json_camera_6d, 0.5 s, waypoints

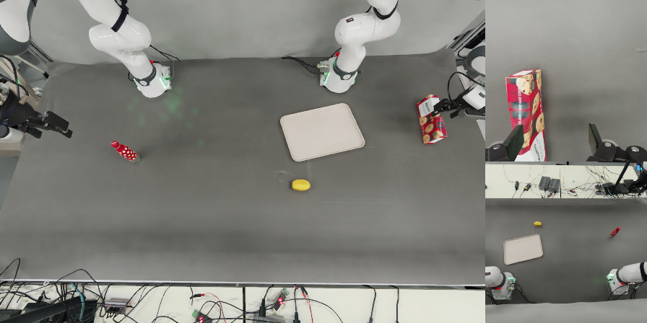R 858 -200 945, 4 28 96, -99 -9 7, 73. Camera 1043, -4 -34 -94
{"arm": {"position": [0.858, -0.200, 0.945], "rotation": [-0.109, 0.955, -0.277, -0.993, -0.094, 0.068], "gripper": 0.073}}

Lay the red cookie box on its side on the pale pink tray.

{"arm": {"position": [0.933, -0.228, 1.035], "rotation": [-0.096, 0.939, -0.330, -0.994, -0.075, 0.077], "gripper": 0.073}}
